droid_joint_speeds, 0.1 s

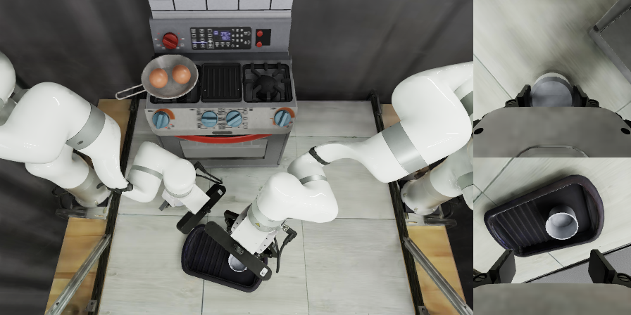R joints 7 20 12 69 8 30 -43, -192 43 148, -23 26 -94, -60 -79 -8, 85. L joints 2 -2 -11 25 7 39 26, -17 252 31, 14 19 -97, 78 -63 -1, 61. Camera -327 63 984, 43 0 -90, 2 -100 1

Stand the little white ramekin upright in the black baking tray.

[-0.62, -0.55, 0.58, -0.67, 1.54, -0.64, -1.43, 0.04, -0.08, -0.59, -0.04, 0.11, -0.09, 0.58, 0.08, 0.39]
